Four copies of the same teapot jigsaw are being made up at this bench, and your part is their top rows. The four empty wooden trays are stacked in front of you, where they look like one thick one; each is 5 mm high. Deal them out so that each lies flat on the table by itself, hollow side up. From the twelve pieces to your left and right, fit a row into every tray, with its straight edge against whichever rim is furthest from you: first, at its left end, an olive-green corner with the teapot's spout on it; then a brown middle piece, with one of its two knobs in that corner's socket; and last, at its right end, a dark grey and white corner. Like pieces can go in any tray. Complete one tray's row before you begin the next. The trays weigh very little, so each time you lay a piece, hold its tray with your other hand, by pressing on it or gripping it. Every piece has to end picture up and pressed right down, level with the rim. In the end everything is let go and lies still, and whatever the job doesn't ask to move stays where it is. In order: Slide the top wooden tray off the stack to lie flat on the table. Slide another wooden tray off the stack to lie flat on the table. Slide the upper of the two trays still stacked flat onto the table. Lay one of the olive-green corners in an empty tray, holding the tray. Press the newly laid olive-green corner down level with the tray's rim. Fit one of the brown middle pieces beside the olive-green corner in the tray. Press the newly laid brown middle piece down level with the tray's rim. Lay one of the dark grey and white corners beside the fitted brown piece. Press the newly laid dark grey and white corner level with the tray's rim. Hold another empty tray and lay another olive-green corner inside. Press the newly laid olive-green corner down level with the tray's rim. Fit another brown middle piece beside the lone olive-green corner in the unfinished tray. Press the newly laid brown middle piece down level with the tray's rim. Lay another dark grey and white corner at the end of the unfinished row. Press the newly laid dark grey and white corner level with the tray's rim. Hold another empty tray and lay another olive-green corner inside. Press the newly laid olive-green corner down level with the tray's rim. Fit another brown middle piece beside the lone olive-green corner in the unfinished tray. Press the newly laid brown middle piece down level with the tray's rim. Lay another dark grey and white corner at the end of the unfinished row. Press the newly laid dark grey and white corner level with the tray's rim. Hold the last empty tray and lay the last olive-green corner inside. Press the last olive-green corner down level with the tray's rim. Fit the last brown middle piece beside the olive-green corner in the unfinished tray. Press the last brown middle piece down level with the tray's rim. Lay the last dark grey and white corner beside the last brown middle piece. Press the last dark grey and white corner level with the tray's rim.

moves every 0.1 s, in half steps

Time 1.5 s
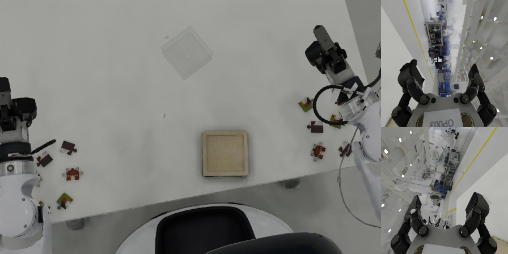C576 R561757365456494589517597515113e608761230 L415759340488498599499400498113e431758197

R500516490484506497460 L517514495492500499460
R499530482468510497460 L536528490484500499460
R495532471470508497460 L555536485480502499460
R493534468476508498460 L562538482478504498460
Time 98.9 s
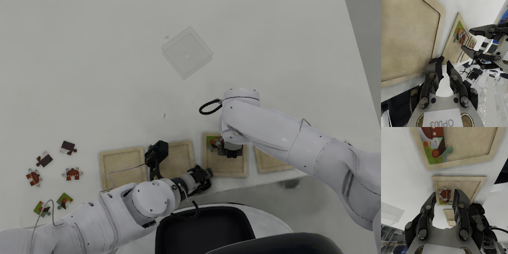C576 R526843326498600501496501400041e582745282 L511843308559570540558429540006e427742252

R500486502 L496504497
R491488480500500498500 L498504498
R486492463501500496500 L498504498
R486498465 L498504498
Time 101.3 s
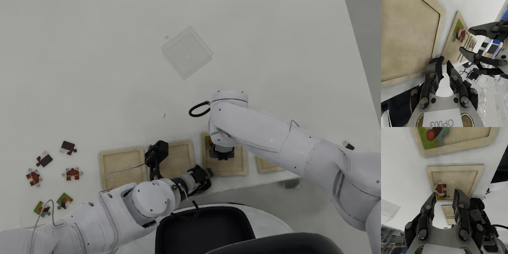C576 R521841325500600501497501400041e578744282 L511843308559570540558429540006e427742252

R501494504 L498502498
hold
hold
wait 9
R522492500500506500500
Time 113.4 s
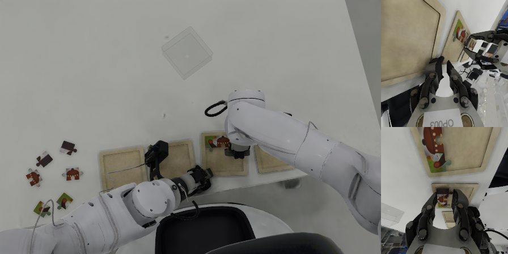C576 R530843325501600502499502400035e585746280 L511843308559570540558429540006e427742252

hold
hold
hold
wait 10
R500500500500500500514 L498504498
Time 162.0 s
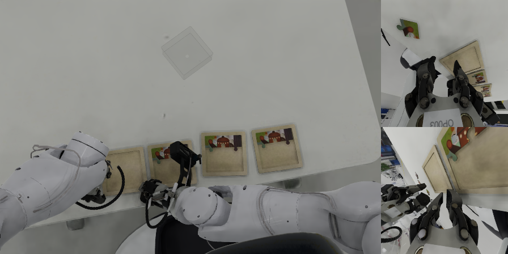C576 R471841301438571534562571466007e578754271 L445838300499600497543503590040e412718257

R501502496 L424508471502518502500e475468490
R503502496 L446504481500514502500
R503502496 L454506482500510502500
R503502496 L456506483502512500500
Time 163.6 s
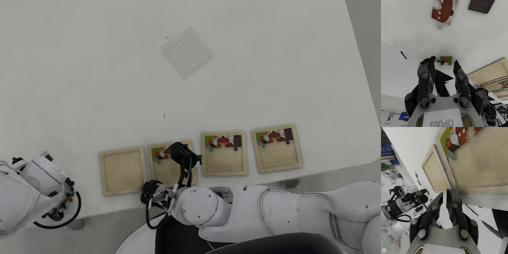C576 R471841301438571533562570466007e578754271 L423843292498600499561502579040e405713253

L498504498
hold
hold
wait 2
R500504500 L499504496
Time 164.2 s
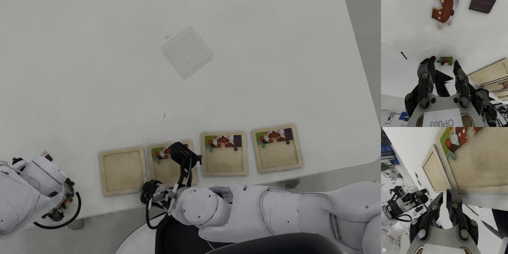C576 R471841300438571533562570466007e578754271 L423843291498600498561502579040e406713253

R500508500 L501504494
R500512502 L501506496
R496510499 L500508498
R498508500 L500508500
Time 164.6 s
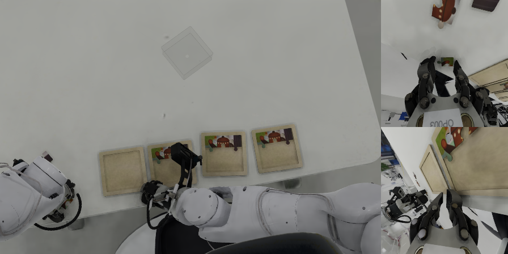C576 R472843300438571533562570466007e577754271 L423844291498600498561502579040e406714253

R498506500 L500506500
R500506500
R500506500
R502504500
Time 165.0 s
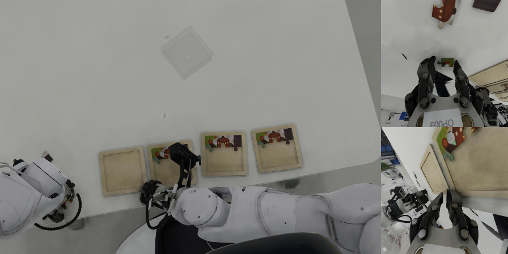C576 R471843301437570533562571466007e576755270 L423845291498600498561502579040e406714253

R502504498
R502504498
R502504498
R502504498
R502504498
R502504498
R502504498
R502504498
R502504498
R502504498
R502504498 L500502500500498500495
R502504498 L500502500500498500495
R502504498 L500502498500500502495
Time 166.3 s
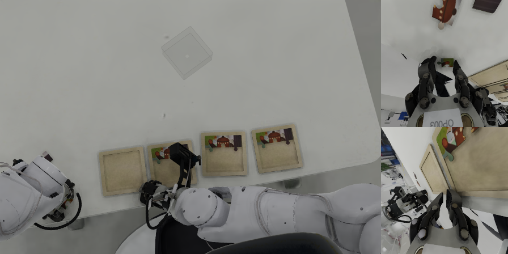C576 R471843301437571533562571466006e576755270 L423845291498600498561502579037e406714253

R502504498 L500502498500500500495
R502504498 L500502498500500500495
R502504498 L500502498500500500495
R502504498 L500502498500500500495
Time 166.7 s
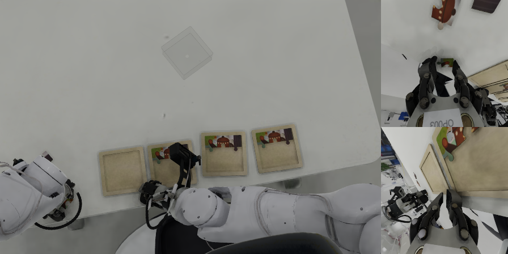C576 R471843301437571533562571466006e576755270 L423845291498600498561502579034e406714253

R502504498 L500502498500500500495
R502504498 L500494498500500500508
R502504498 L500486498
R502504498 L511480508500484500500
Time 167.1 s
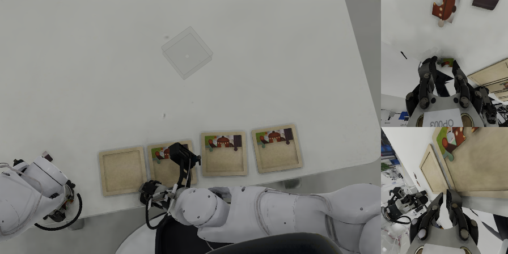C576 R471843301437571533562571466006e576755270 L424843291498600498559503581034e406714253

R502504498 L521476522500468500500
R504504499 L542476537500464498500
R504504499 L554478543500464498500
R502504498 L541484533502478498500
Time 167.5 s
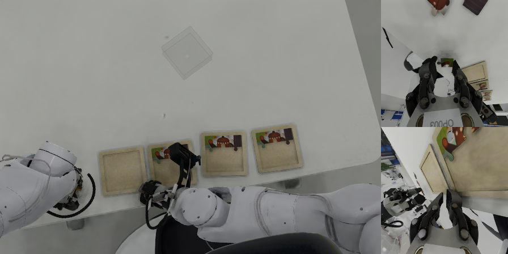C576 R471843301437571533562571466006e576755270 L430839296498600497539503592034e407715254

R502504498 L541492533500478500500
R502504498 L548496538498468500500
R504504499 L543496536502480498500
R504504499 L537498533502480500500
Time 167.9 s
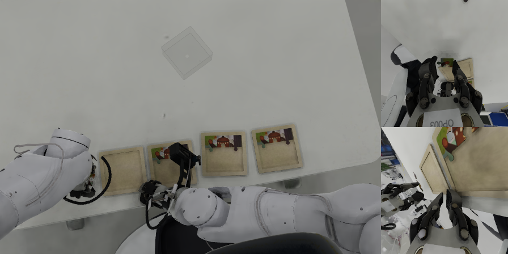C576 R471843301437571533562571466006e576755270 L439838304498600497520503598034e412718257

R502504498 L542500537500470500500e536510528
R502504498 L543498534500480498500e532504528
R502504498 L528502529500482500500
R504504499 L524506526500476500500
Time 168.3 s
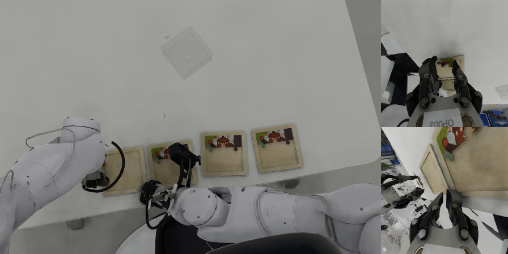C576 R471843301437571533562571466006e576755270 L445839309499600497505503600034e417720261

R504504499 L528506525502480500500
R502504498 L521504518502486500500
R502504498 L516504513500488498500
R502504498 L512506512500488498500
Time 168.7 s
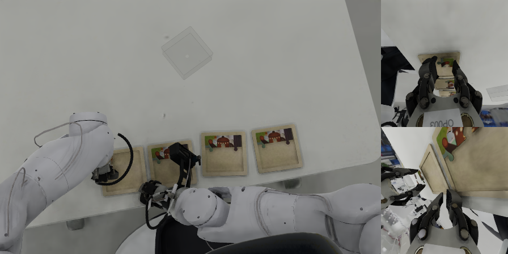C576 R471843301437571533562571466006e576755270 L450840312500600497493503600034e421723263

R504504499 L512506512500488500500
R504504499 L512506510500490500500
R502504498 L509502508
R502504498 L504504503
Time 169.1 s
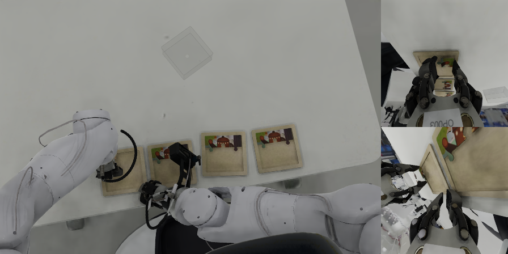C576 R471843301437571533562571466006e576755270 L452842314500600497487503599034e424725264

R502504498 L502506502
R504504499 L502508502
R504504499 L500506502
R502504498
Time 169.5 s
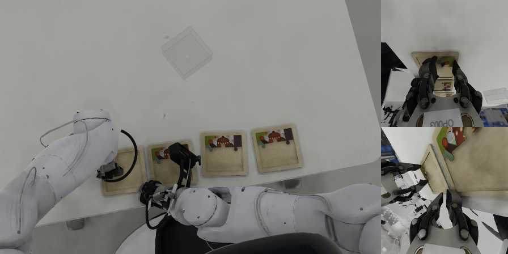C576 R471843301437571533562571466006e576755270 L452843314500600498486502599034e425726264

R502504498
R504504499
R504504499
R502504498
R502504498
R504504499
R504504499
R502504498
R502504498
R504504499
R504504499
R502504498
R502504498 L500500500500500500514
R504506499 L500500500500500500507
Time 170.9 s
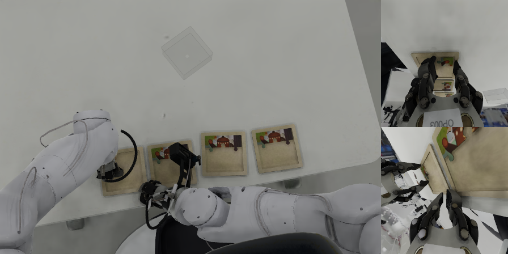C576 R471843301437571533562571466006e576755270 L452843314500600497486503599039e425726264

R504506499
R504506499
R504506499 L500494502
R504506499 L500488502
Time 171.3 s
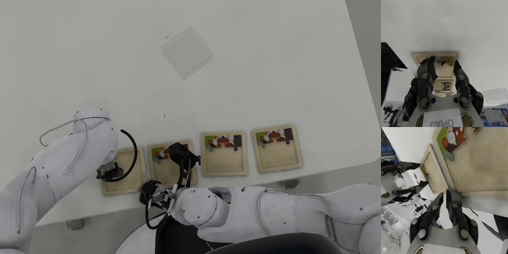C576 R471843301437570533562571466006e576755270 L452842315500600497486503599042e424726264

R504506499 L503488484490500498500
R504506499 L504492464482500497500
R504506499 L502502478490498498500
R504506499 L501508494
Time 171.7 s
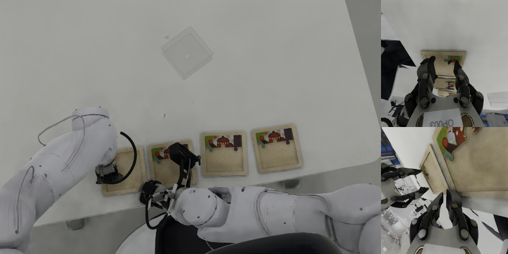C576 R471843301437570533562571466006e576755270 L452841310501599490486510598042e424725264

R504506499 L500510498
R504506499 L502510500
R504506499 L502508500
R504506499 L502508498
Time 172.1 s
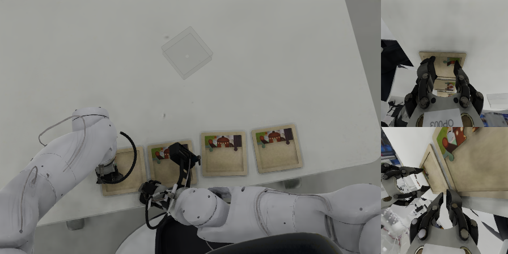C576 R471843301437570533562571466006e576755270 L452843311501599490486510598042e425726264

R504506499 L502506502e512496510
R504506499 L499504506e516494513
R504506499 L493504505
R504506499 L488504500
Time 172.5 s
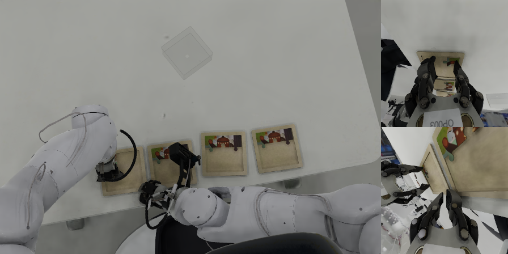C576 R471843301437570533562571466006e576755270 L452843312502599490486510598041e427725266

R504506499 L484504497
R504506499 L478504496
R504506499 L475500502
R504506499 L475496506
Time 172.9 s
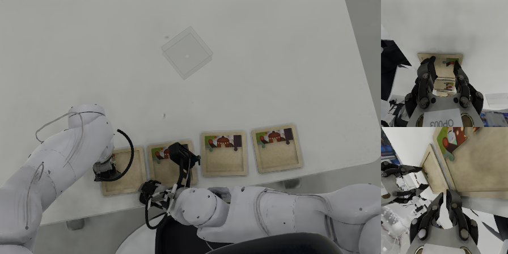C576 R471843301437570533562571466006e576755270 L450843312502599490486511598041e426725266

R504506499 L483498505
R504506499 L493494505
R504504499 L497490508
R504504499 L498488510e506484511
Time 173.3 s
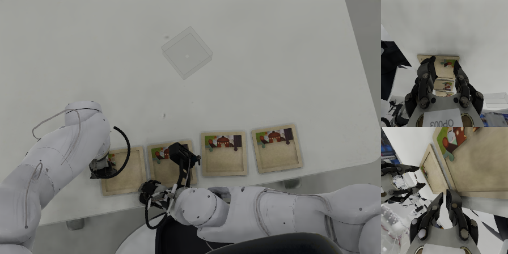C576 R471843301437570533562571466006e576755270 L449841313502599489486511598041e426724266

R504502499 L498490510e506484513
R504502499 L495494507
R504504499
R504504499
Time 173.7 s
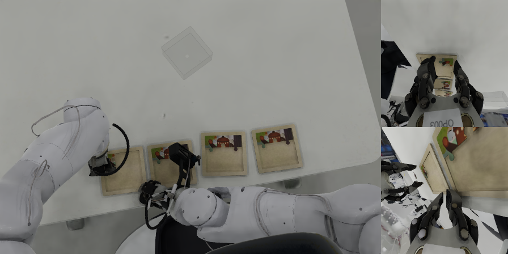C576 R471843301437570533562571466006e576755270 L448840315501599490486510598041e427722267

R506504499
R504504499
R504504499
R504502499
R504502501
R502502500
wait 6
R502500500 L490490498500516500500
R502498500 L478482496502532500500
R502500500 L456476497502536500500
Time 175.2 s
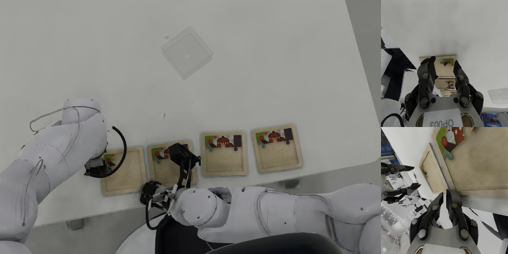C576 R471843300438571533562571466006e576755270 L445838314500600490501510600041e424719267

L444476493502536500500
L438484494502534500500
L440490492502534500500
L439494492502536500500e488470502
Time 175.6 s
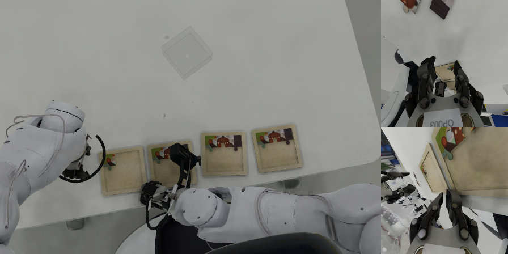C576 R471843300438571533562571466006e576755270 L434836313499600492528508596041e419714266

L440496492502536500500e491470505
L436500493502536502500
L439506492502536500500
L435510491504534501500
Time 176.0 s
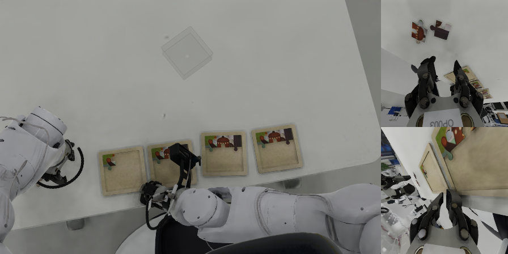C576 R471843300438571533562571466006e576755270 L423837311499600495554505584041e418710266

L434512493502534502500
L436512493502534502500
L444512495502530500500
L463510492500520502500
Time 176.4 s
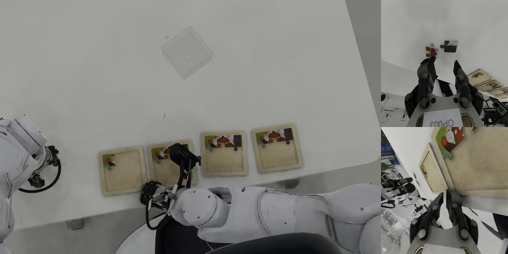C576 R471843300438571533562571466006e576755270 L413839310499600497571503571041e417711266

L466510494502518502500
L472510495502520500500
L471508493500518502500
L476506496500514500500
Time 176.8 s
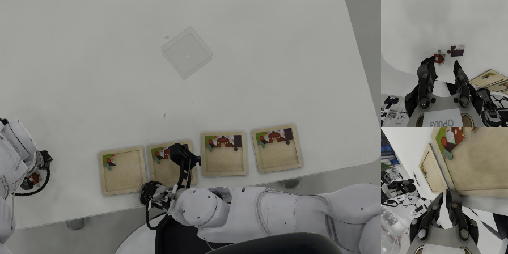C576 R471843300438571533562571466006e576755270 L407840309498600498580503559041e417712265

L482508499502512500500
L484508499502512502500
L486510498500512500500
L488508498500510500500
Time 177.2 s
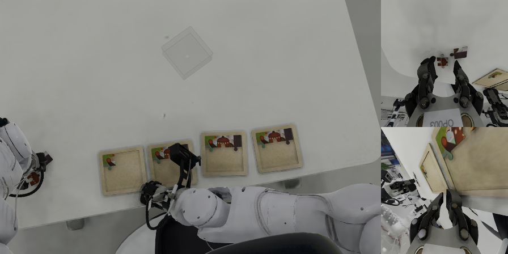C576 R471843300438571533562571466006e576755270 L405842309498600499585502552041e418714265

L490508498
L496508499
L498506502
hold
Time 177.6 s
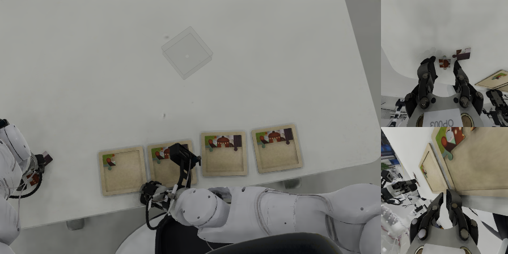C576 R471843300438571533562571466006e576755270 L404843308498600499586503551041e418715265

hold
hold
hold
L500502500500500500495
L500504498500500500495
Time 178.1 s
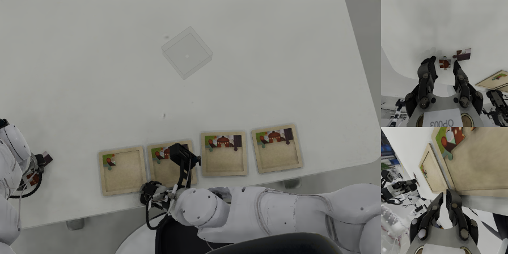C576 R471843300438571533562571466006e576755270 L404843308497600499586503551038e419716265

L500506498500500500495
L500506500500500500495
L502506500
L502506500
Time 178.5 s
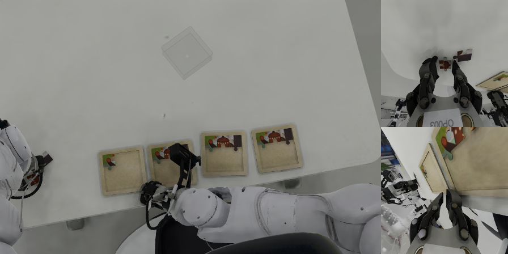C576 R471843300438571533562571466006e576755270 L404844308497600498586503551033e419717265

L502504500
hold
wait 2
L500502500502500500495
L500502500502500500495
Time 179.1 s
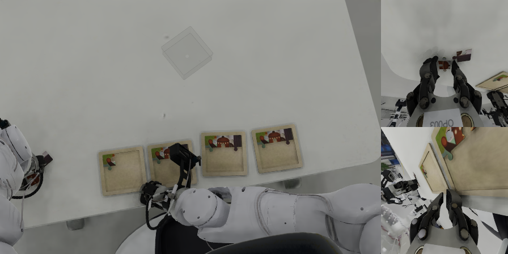C576 R471843300438571533562571466006e576755270 L404845309497600499586503551030e419717265

L498502500500500500495
L498502498500500500495
L498502498500500500495
L501502496500500500495
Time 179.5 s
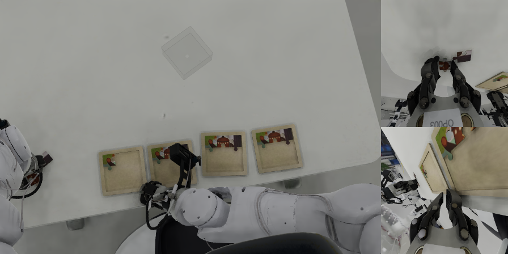C576 R471843300438571533562571466006e576755270 L403845309497600499586503551025e419717265

L503502496500500500495
L502502498500500500495
L502502498498500500495
L503494496498500500508
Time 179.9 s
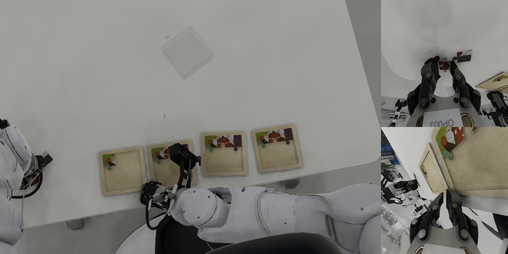C576 R471843300438571533562571466006e576755270 L404845309497600499586503551024e419717265

L502486498
L512478502500484500500
L519474507502468500500
L549474512500466498500
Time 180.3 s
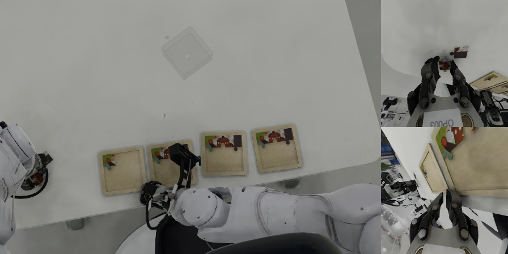C576 R471843300438571533562571466006e576755270 L407841308497600498577504564024e417713265

L562472514500466498500
L570480518502466498500
L568488515500464498500
L571494514500464498500
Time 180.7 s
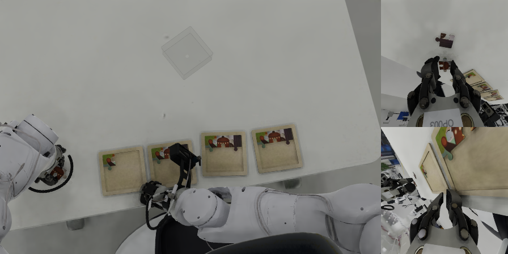C576 R471843300438571533562571466006e576755270 L420838311497600498557503582024e417711265

L573498514500466498500e503520496
L573500510500466498500e505524495
L573500510501464496500
L571500510499466496500
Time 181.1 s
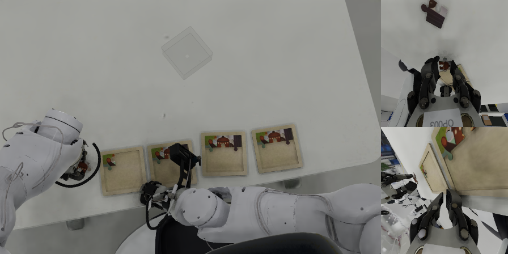C576 R471843300438571533562571466006e576755270 L432838313497600498536503593024e418714265

L573500512500466498500
L571500512500464498500
L569502510498468498500
L545502508500482498500
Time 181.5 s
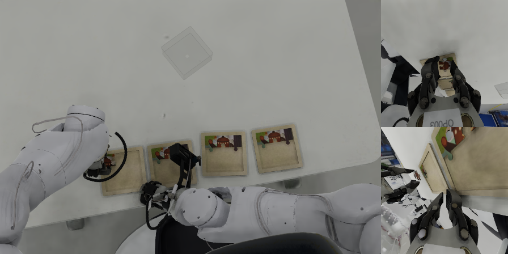C576 R471843300438571533562571466006e576755270 L447838315499600497510503599024e423719266

L533504508502482498500
L529506507500476500500
L535508508500480498500e523510510
L521506508502488498500
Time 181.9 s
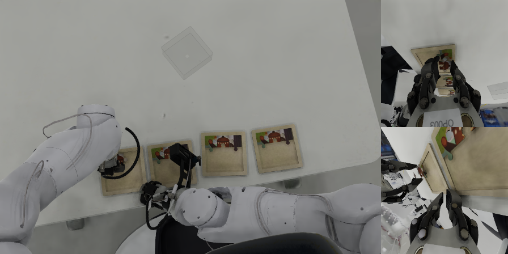C576 R471843300438571533562571466006e576755270 L454840316500600497496503600024e426721267

L512506504500490502500
L509506506500488502500
L517506507500490498500
L511506506500490498500
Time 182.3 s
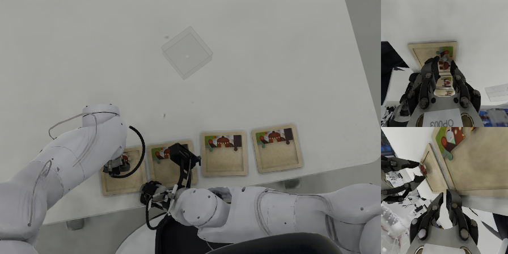C576 R471843300438571533562571466006e576755270 L456841316500600497489503599024e428723268

L505508505502494500500
L502510502
L500508502
L497508504
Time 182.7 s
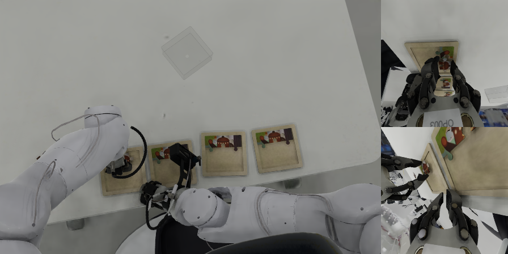C576 R471843300438571533562571466006e576755270 L457843316500600497487503599024e429724268

L499504504
hold
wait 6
L498498502
L496496501500498500500
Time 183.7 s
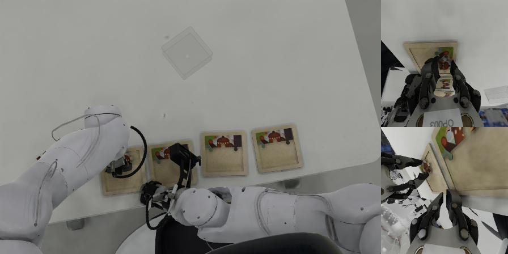C576 R471843300438571533562571466006e576755270 L457843317500600497487502599024e430725268

L496498501
L496502499
hold
hold
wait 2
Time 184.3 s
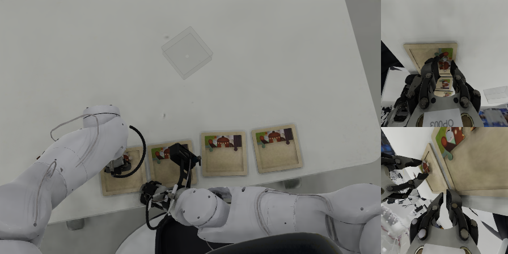C576 R471843300438571533562571466006e576755270 L456843317500600497486503599024e429724268

R500502500 L500500500500498500517
R500504500 L500500500500498500517
L500500500500500500511
R502504500
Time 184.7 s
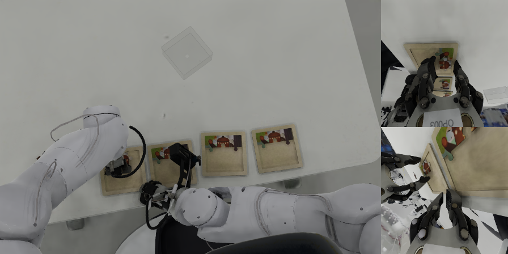C576 R471843300437571533562571466006e576755270 L456843317500600497486502599040e429724267

L500494502
L500488502
L513486482496502499500
L525490462492502499500
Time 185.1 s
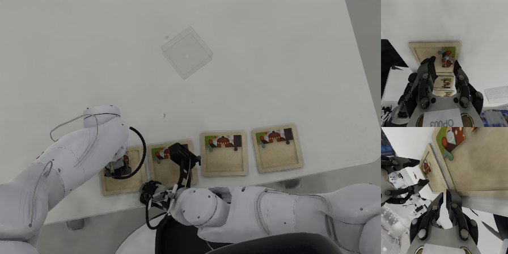C576 R471843300437571533562571466005e576755270 L457842314499600495486505599040e428723267

L521496471494502497500
L508500489
L500504498
L502508500
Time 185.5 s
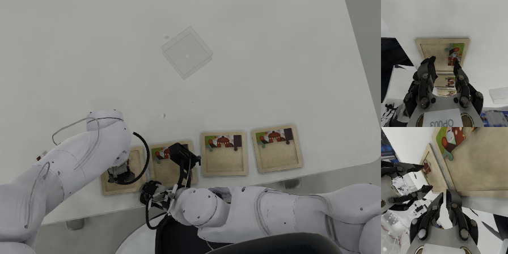C576 R471843300437571533562571466005e576755270 L459842312500600494486506599040e427723267

L502510500
L502510500
L502508498
L502506502
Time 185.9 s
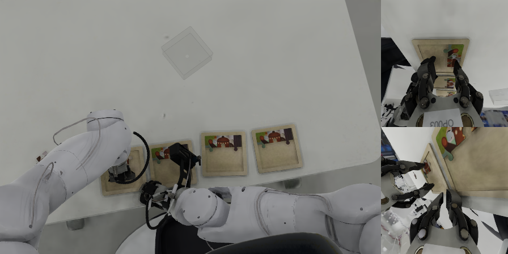C576 R471843301437571533562571466005e576755270 L459843312501600494486506599040e428724267

L501506504
L496504501
R502504498 L490504500
R502504498 L486504498
